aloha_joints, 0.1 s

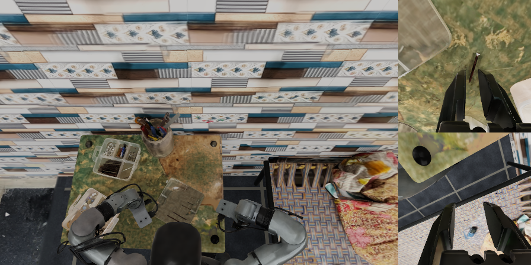R joints -99 -79 84 -35 88 75 9, 182 -177 96, -2 0 -100, 90 -44 -2, 35. L joints -88 81 -101 -9 12 -16 -55, 228 204 31, -1 1 -100, -54 84 1, 15. Camera 29 -46 1142, 44 3 -90, 4 -100 -1
[-1.528, 1.405, -1.770, -0.162, 0.214, -0.286, -0.967, 0.19, -1.730, -1.382, 1.474, -0.605, 1.543, 1.306, 0.151, 0.42]

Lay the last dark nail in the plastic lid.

[-1.538, 1.395, -1.774, -0.086, 0.268, -0.426, -0.930, 0.19, -1.730, -1.382, 1.474, -0.605, 1.543, 1.306, 0.151, 0.43]
